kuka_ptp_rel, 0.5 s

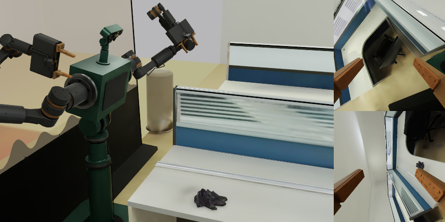R joints 157 34 113 123 117 -74 -48, 205 -497 608, 96 -2 -26, -26 1 -96, 72. L joints -50 46 -38 -113 -106 125 -34, 387 439 517, 64 1 -77, -50 -76 -42, 72. Base. Camera 993 -1682 939, -31 89 -34, 94 33 0

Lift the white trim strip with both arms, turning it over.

SET_base({forward 24.9, left 0.3, turn_left -0.25})
